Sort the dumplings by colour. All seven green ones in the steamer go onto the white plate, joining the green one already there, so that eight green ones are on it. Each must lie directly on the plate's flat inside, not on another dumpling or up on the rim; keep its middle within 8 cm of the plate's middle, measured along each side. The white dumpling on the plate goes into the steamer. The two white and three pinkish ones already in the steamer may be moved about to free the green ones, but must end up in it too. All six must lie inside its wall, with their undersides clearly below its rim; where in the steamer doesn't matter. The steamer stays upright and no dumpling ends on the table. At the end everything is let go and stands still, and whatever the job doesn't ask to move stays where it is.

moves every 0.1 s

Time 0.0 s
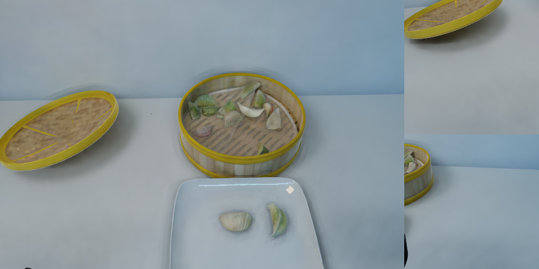C545 R571596298503526597600496498100 L426603295503537593599509494099

R497489503497498500500
R493479505495496501500
R486460516491493501500
R481448525488491501500
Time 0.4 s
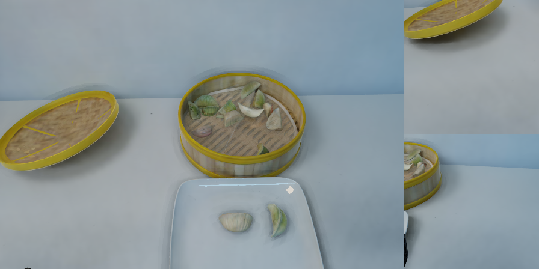C545 R568588301498533594600496503100 L426603295503537593599509494099

R475445539486489500500
R470449549485488500500
R465461558484488500500
R461470562484487500500
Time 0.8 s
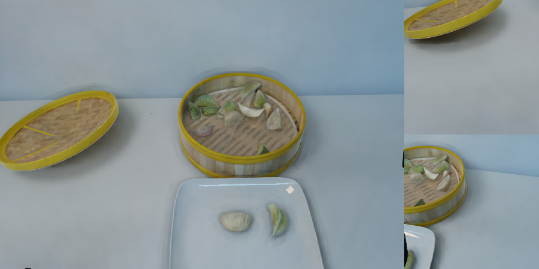C545 R558571316487548587599498516100 L426603295503537593599509494099

R456482565485487499500
R453491566485487499500
R450503565486488499500
R448511563486489499500
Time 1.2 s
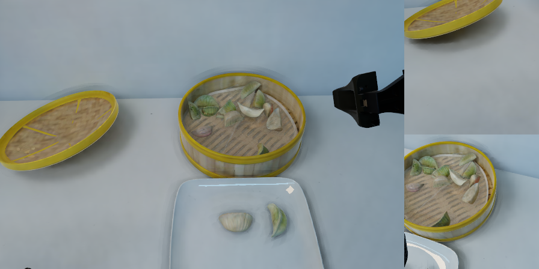C545 R545569336477561576596501528100 L426603295503537593599509494099

R448520557487489499500
R449524553489489498500
R458523540491491498500
R466521529493493499500
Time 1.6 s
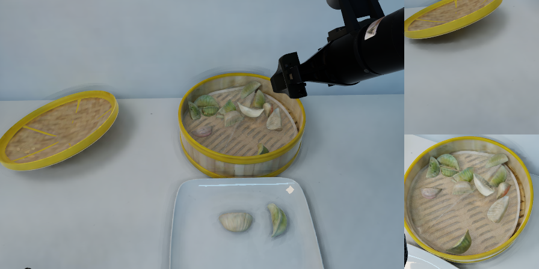C545 R529577354471572563592504538100 L426603295503537593599509494099

R480512515496496500500
R490505507
R496500502
R497498501
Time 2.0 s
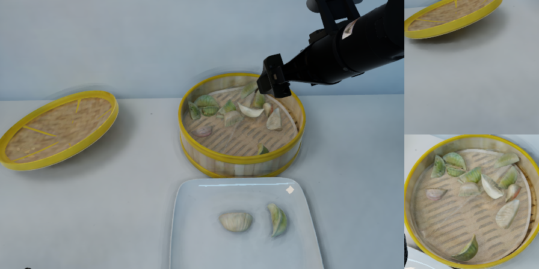C545 R525580357469574560591505541100 L426603295503537593599509494099

R498499501
R498499501
R498499501
hold
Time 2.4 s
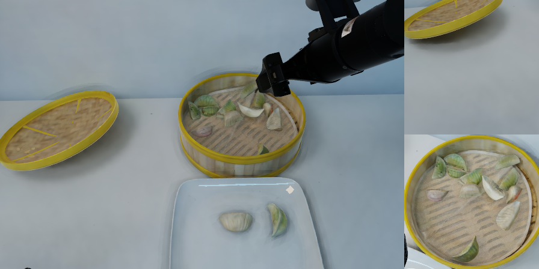C545 R524580357468574560591505541100 L426603295503537593599509494099

hold
hold
hold
R494498506497499498500
R489495511495498496500
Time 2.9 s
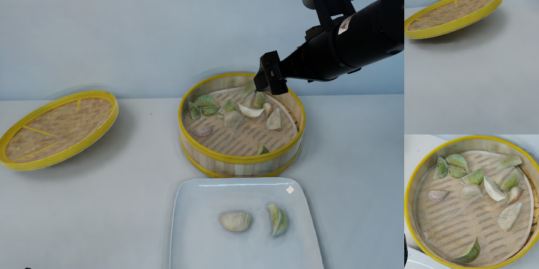C545 R524580358468574559591505542100 L426603295503537593599509494099

R483495518491498492500
R482496521488499489500
R487500518488501488500
R493503512489503489500
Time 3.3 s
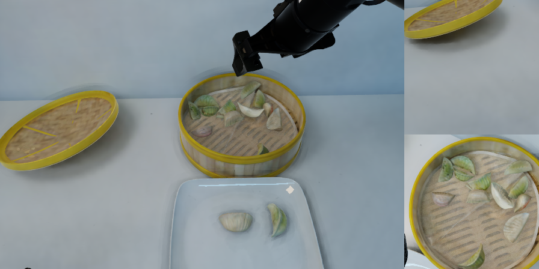C545 R516578365474583549589502545100 L426603295503537593599509494099

R500504505493503492500
R504503501497503495500
R505501500499502498500
R504499501
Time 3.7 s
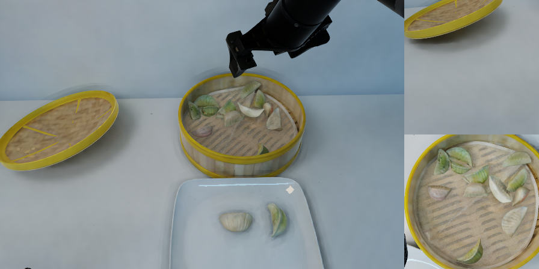C545 R515579366479587545590499544100 L426603295503537593599509494099

R504499501
R504500501
R503500501
R502500501
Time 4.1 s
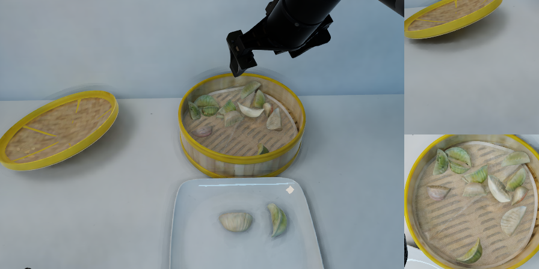C545 R516578366479587545590499543100 L426603295503537593599509494099

hold
hold
hold
hold
R500507497499500500460
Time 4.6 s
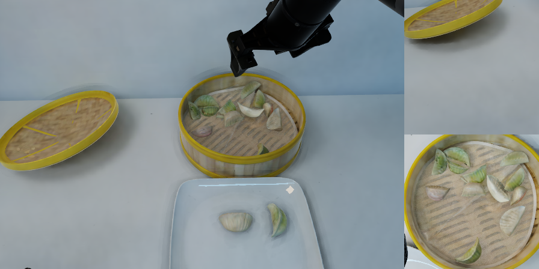C545 R516578366480587545590499543100 L426603295503537593599509494099

R500514495498501500460
R501535493492504498460
R501549492488507497477
R501562492483510495490
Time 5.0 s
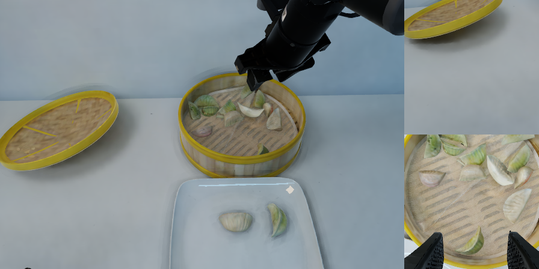C545 R517587364483590540592500539046 L426603295503537593599509494099

R501574492480512494500
R501574491480511494500
R502569491482510495500
R501552493488507497500
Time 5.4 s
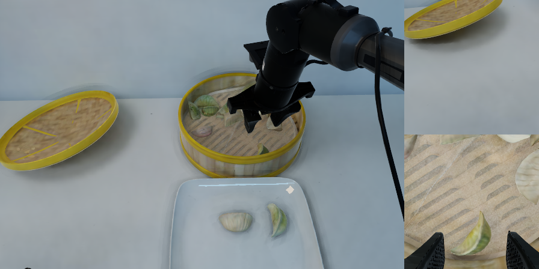C545 R517610362493597521596501528045 L426603295503537593599509494099

R500539495492504498500
R500522497496502499500
R499510499
R498504500
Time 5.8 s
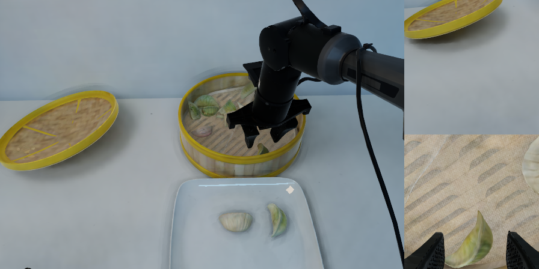C545 R518619360496599515597500524045 L426603295503537593599509494099

R498502500
R498502500
R498502500
R499502499
hold
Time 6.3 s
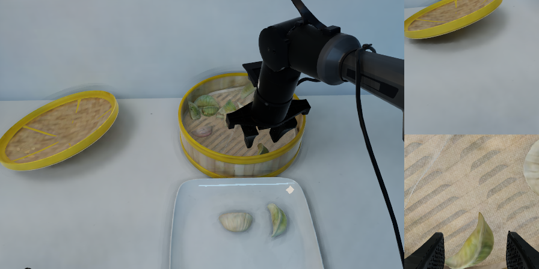C545 R518619360496599515597500524045 L426603295503537593599509494099

hold
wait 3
R500502497499499499500
R501504493498498498500
R501506490497497497500
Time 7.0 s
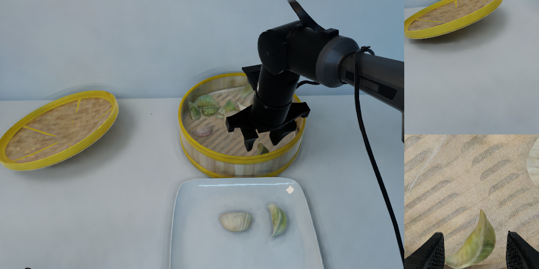C545 R517621360496599514597500524045 L426603295503537593599509494099

R502507489497497497500
R502508493497497497500
R502509497498498497500
R501510501499498498500
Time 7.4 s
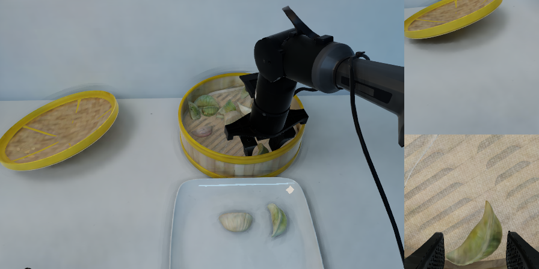C545 R517623357498599511597499526045 L426603295503537593599509494099

R501512503
R500512506
R500512507
R500510506
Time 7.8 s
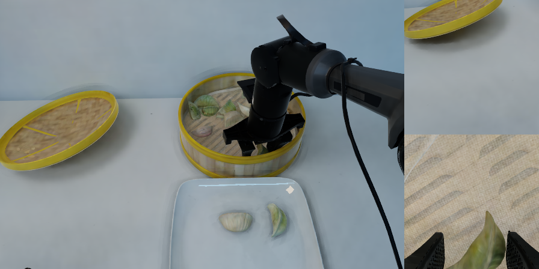C545 R517627358498599510597499526045 L426603295503537593599509494099

R501508505
R502505503500499498493
R502503502500499498493
R502503502500499499486
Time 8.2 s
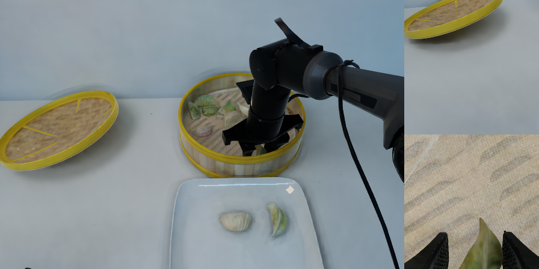C545 R516628358498599511596499526036 L426603295503537593599509494099

R502503501500499499486
R502503501500499499486
R503503501500499499486
R503502501500499499493
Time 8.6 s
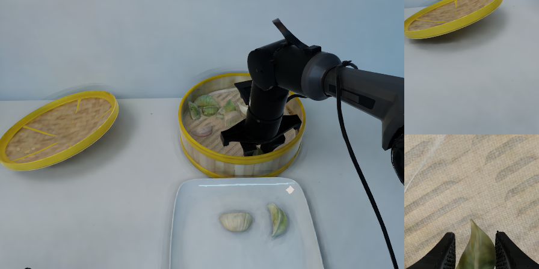C545 R516628358498599511596499527029 L426603295503537593599509494099

R502502501500499499493
R502502501500500499493
R502502501
R502502500
R502502500
R502502500
R502502500
R502501500
R502501500
R502501500
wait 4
R499489504501500501490
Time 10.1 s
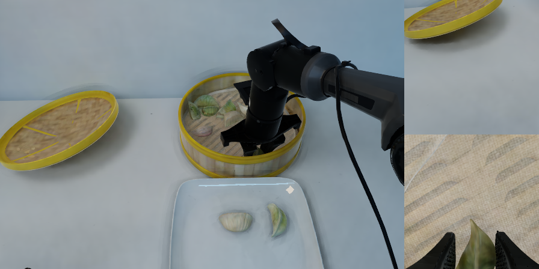C545 R516628358499599511596498528029 L426603295503537593599509494099

R497476508502500501490
R496452509507500504490
R493430507512499507490
R490420484512498507490
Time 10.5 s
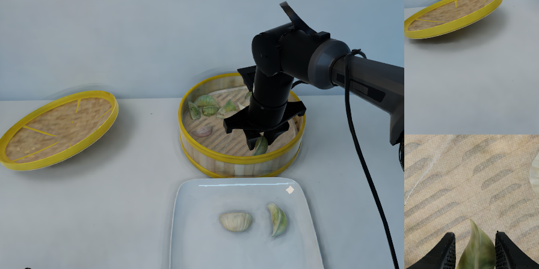C545 R517619361498599517596498527029 L426603295503537593599509494099

R490417464510497507490
R493442439503497503490
R493467423496497501490
R495494416492497498490
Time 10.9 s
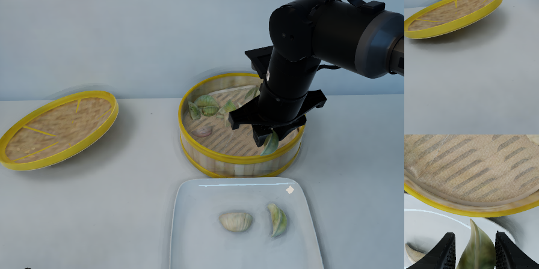C545 R518604344497598519596498529029 L426603295503537593599509494099

R497509417490497496490
R498522424494497498490
R496530432499497501490
R495539445502498504490
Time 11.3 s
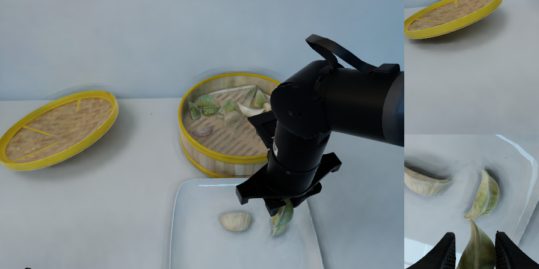C545 R520615318503600509594494533029 L426603295503537593599509494099

R493545455503499505490
R491539472503499505490
R490531485503500505490
R489518495503500504490
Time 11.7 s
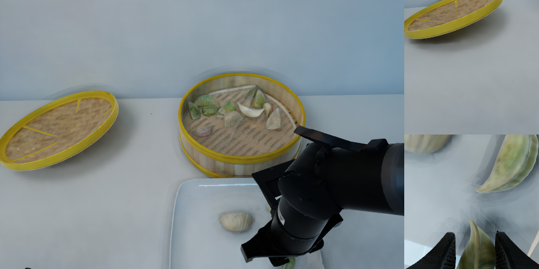C545 R521630309502599511594495534029 L426603295503537593599509494099

R490512498502500504490
R491503499501500503514
R492498499501500503511
R492496498500500503507
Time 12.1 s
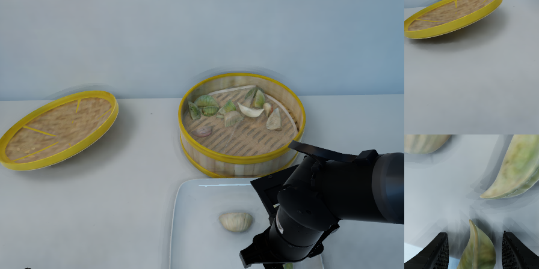C545 R521633309501599512594495534039 L426603295503537593599509494099

R492496498
R492496498
R492496497
R493496498
R494496498
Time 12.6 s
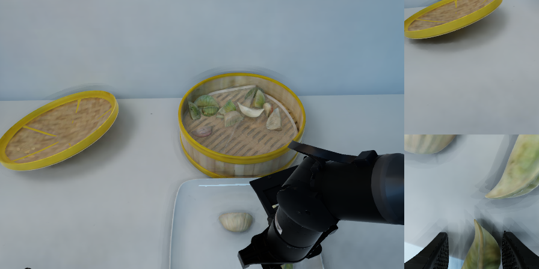C545 R520633309500599512594496533039 L426603295503537593599509494099

R496496500
R498496501
R498497501
R499497501
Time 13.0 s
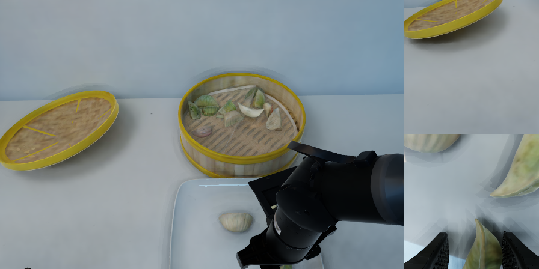C545 R519633308499599511594497534039 L426603295503537593599509494099

R499497501
R499498501
hold
hold
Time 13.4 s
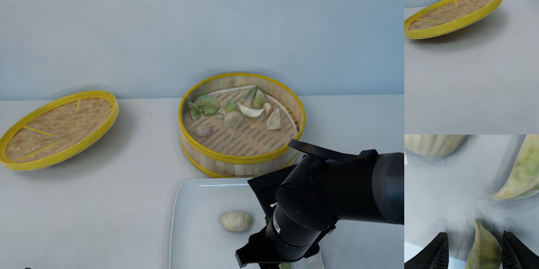C545 R519632309498599512594497534039 L426603295503537593599509494099

hold
hold
R500489503
R498477507
R496470511500487499500
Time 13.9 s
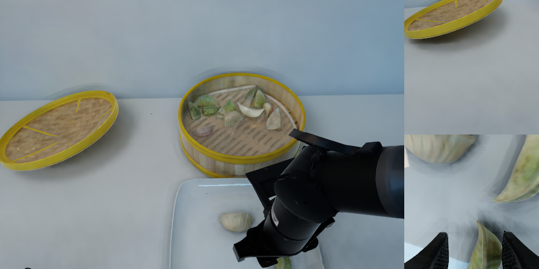C545 R517628310498599513594498535039 L426603295503537593599509494099

R494470513499474497500
R493477514499463495523
R492483514498458494523
R491492514498455494512
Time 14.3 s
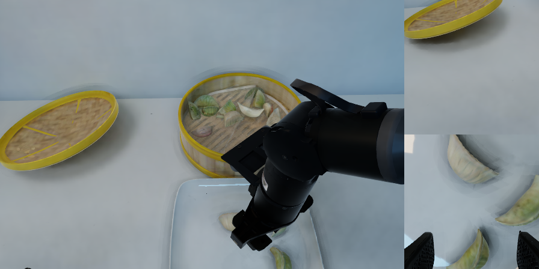C545 R514620314496599512577495563060 L426603295503537593599509494099

R491497515497454493500
R490501515497453493500
R489503516497453493500
R489506515497455494500
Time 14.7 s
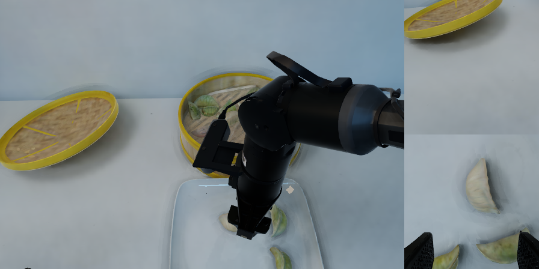C545 R510618319497600509535493594061 L426603295503537593599509494099

R488508515497458494500
R489511514497469495500
R490514513497478496500
R495512507498489498500
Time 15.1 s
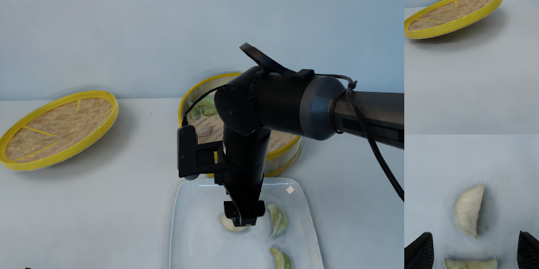C545 R506620325499600506495494600061 L426603295503537593599509494099

R499509502498495498500
R501506500
R501505500
R501505500
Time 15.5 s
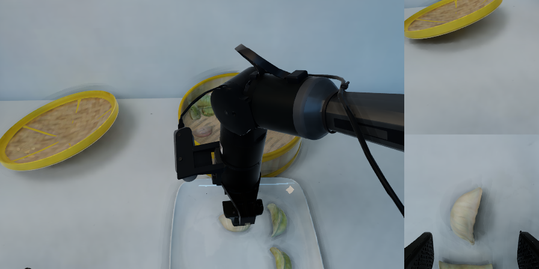C545 R505621325499600505492495600061 L426603295503537593599509494099

R501505499
R501504499
R501502499
hold
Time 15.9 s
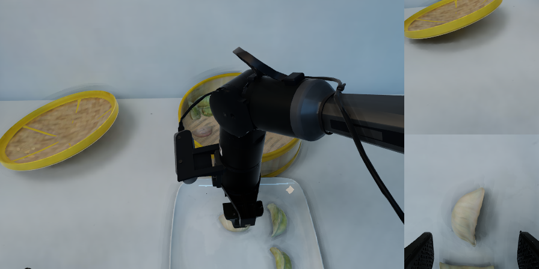C545 R505622325500600504492496600061 L426603295503537593599509494099

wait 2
R499507497500500500493
R498514493500500500493
R498521494500500500489
R498526497500500501493
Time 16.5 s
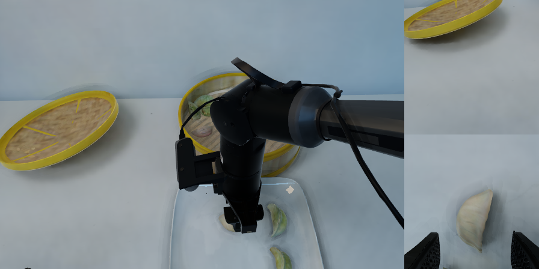C545 R506625323501600503491497600050 L426603295503537593599509494099

R498525500
R498523500
R498517500
R499512500
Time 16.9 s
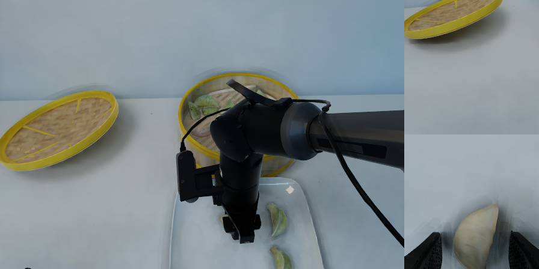C545 R506631323500600503491497600048 L426603295503537593599509494099

R499507500501501500493
R499504500501501500493
R500503500501501500486
R500502500501501500486
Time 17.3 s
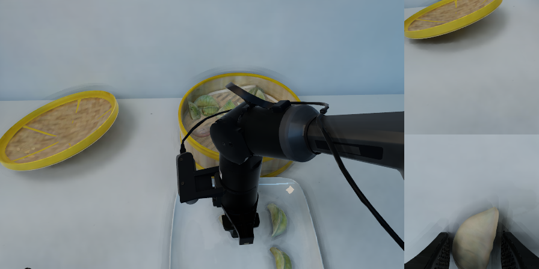C545 R505633323500600503491497600034 L426603295503537593599509494099

R500502500501501500486
R500502500500500500486
R500501500500500500486
R500501500500500500486
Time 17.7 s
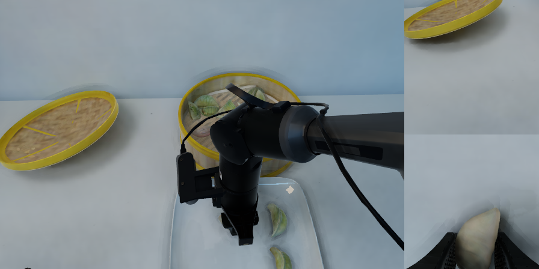C545 R505633323500600503492497600028 L426603295503537593599509494099

R500501500500500500493
R500501500500500500493
R500501500500500500493
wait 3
R500489501
R501477502
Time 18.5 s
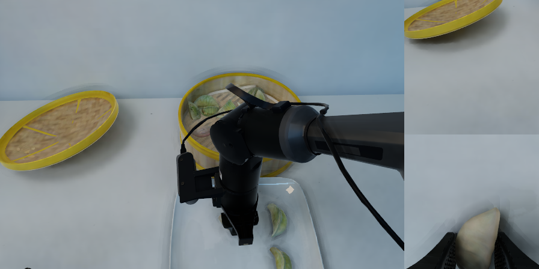C545 R505633323500600503492497600028 L426603295503537593599509494099

R503456511500505501490
R504437520501510503490
R506429533505520509490
R510431541508529513490
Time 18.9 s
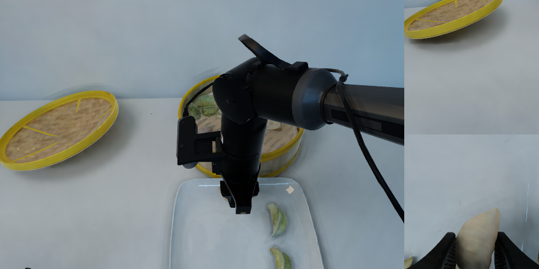C545 R505618331496600507504494600028 L426603295503537593599509494099

R513444551508534515490
R514453558507535516490
R514476562504535514490
R515498562500535512490
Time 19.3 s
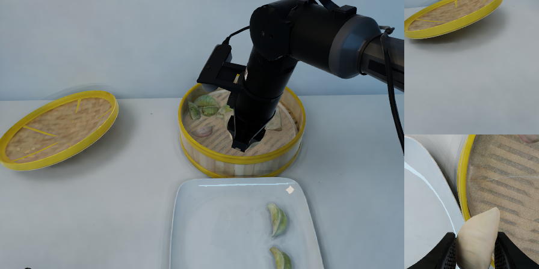C545 R508606350486597519542488590028 L426603295503537593599509494099

R512528549494530507490
R509545537491525504490
R504544521493515502490
R502536512497508502490
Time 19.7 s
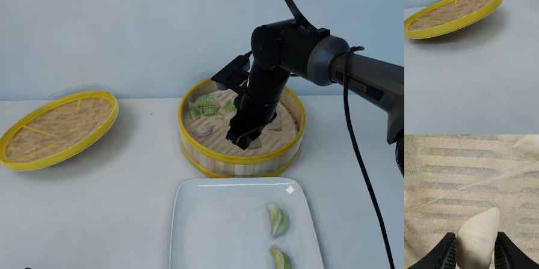C545 R511622361488598514564497577028 L426603295503537593599509494099

R500519507500503502490
R500510506502502502490
R500502504501501502514
R501498503501501502511
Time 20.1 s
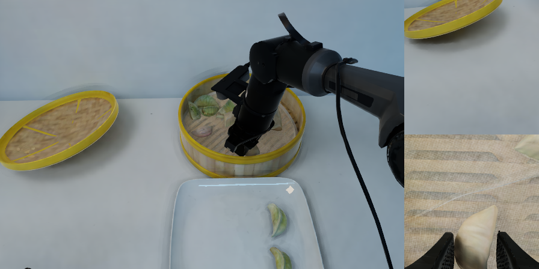C545 R511627362487598515565497576035 L426603295503537593599509494099

R501498503500501501507
R502496502
R502495502
R502493502
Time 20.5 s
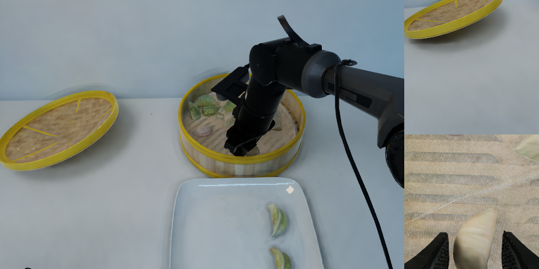C545 R511628362487598515565497576038 L426603295503537593599509494099

R502494502
R501496500
R500497500
hold
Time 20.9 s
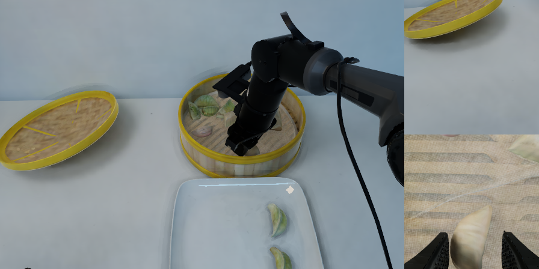C545 R511627363487598515566497576038 L426603295503537593599509494099

hold
hold
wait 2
R501486503
R502472507501501500500
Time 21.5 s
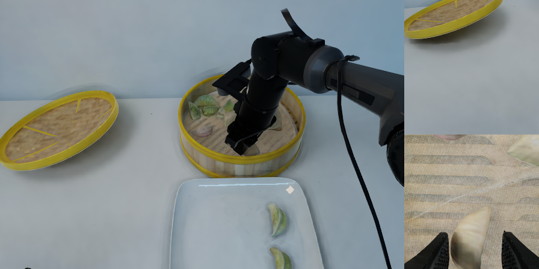C545 R511624364486598516565497576038 L426603295503537593599509494099

R507457520506513503507
R513450530510525506507
R520462545514536508505
R526475555517542509500
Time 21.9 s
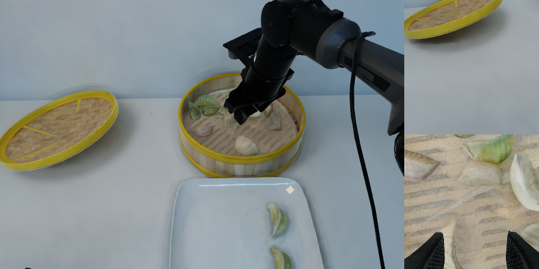C545 R513612371485596525580497560045 L426603295503537593599509494099

R527497559518542508500
R525516559517540508500
R518527547512528506500
R513529537508518503500
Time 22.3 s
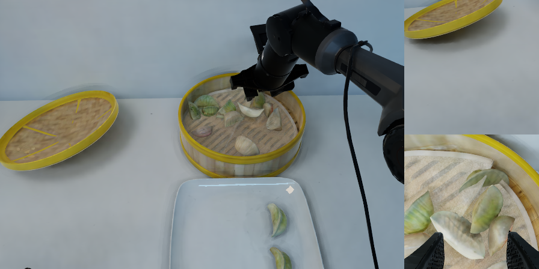C545 R520614389494589545598497518045 L426603295503537593599509494099

R507517522505508501500
R504506513504503500500
R502499507503501499500
R501497506503500499500
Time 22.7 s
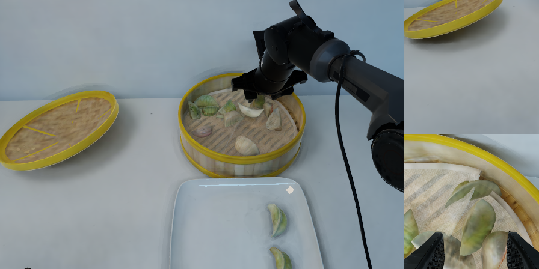C545 R522619393496588548599498511045 L426603295503537593599509494099

R501498505503500499500
R502500504
R501500503
hold
